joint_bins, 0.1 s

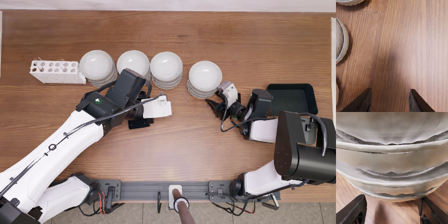R joints -10 103 23 37 -46 -30, 338 -180 33, 62 62 -48, 69 -72 -4, 49. L joints -32 79 56 -42 14 49, 247 47 140, 22 -42 -88, -97 -15 -17, 37. Camera 59 -4 785, 28 -1 -96, 1 -100 1

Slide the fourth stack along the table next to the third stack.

130 130 129 131 129 131 133 128 128 128 128 128 128 100
